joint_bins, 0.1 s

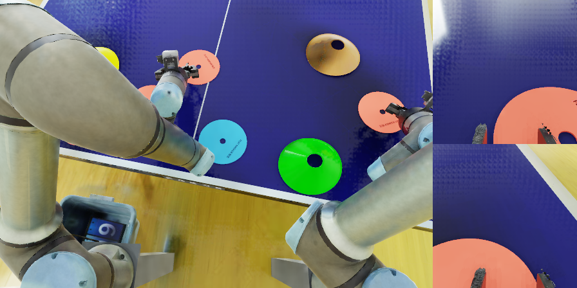R joints 43 -61 142 -215 -76 -191, 497 -551 34, 63 -34 -70, -50 -87 -2, 45. L joints 53 -51 125 -211 -59 -208, 650 164 33, 81 5 -59, 8 -100 4, 45. Camera 79 -2 756, 37 4 -93, 4 -100 -2

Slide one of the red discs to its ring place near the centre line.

128 128 128 128 128 128 131 128 130 128 126 128 128 132
